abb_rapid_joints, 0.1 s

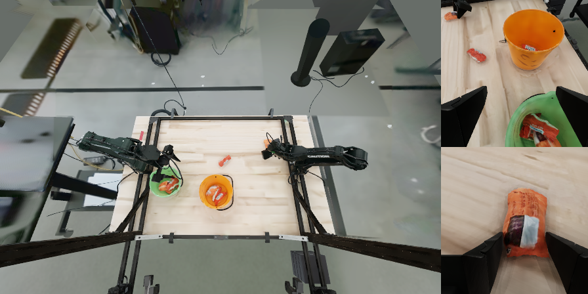R joints -22 54 7 -14 28 39, 142 -318 11, 58 23 -78, 36 -93 0, 49. L joints -14 47 50 -49 -1 -1, -57 218 225, -16 -68 -71, -97 23 1, 79. Camera -287 -14 1044, 39 2 -92, 0 -100 -1
T_ROB_R: MoveAbsJ [-21.9,53.6,7.0,-14.4,27.6,38.7], vmax, fine, tool0;
T_ROB_R: g_MoveTo 49.0;
T_ROB_L: MoveAbsJ [-13.7,46.8,50.4,-49.5,-1.2,-0.7], vmax, fine, tool0;
T_ROB_L: g_MoveTo 79.1;

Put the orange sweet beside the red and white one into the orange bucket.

T_ROB_R: MoveAbsJ [-21.5,53.7,7.0,-14.4,27.9,39.2], vmax, fine, tool0;
T_ROB_R: g_MoveTo 6.8;
T_ROB_L: g_MoveTo 79.6;
